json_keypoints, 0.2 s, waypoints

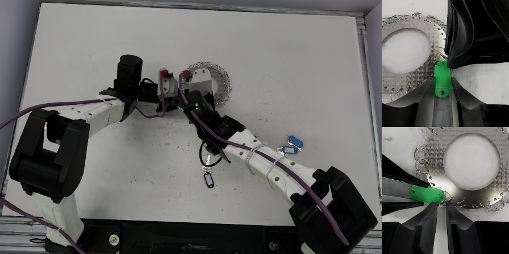R 396 3 45, 72 17 -67, 24 -97 1, 11. L 408 39 35, 2 -97 -26, -100 -2 2, 21. Camera 158 17 767, 22 0 -97, 4 -100 1
{"right": {"points": [309.4, -17.5, 124.7, 392.5, 18.4, 44.4, 400.0, -11.5, 44.7]}, "left": {"points": [405.8, 154.6, 66.7, 387.2, 38.3, 35.6, 428.3, 39.2, 35.0]}}

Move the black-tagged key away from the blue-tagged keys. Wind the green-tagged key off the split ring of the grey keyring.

{"right": {"points": [316.5, -16.1, 124.7, 378.8, 7.2, 23.6, 382.8, -23.2, 23.7]}, "left": {"points": [405.8, 152.2, 68.3, 395.2, 36.2, 38.1, 415.2, 36.2, 37.6]}}
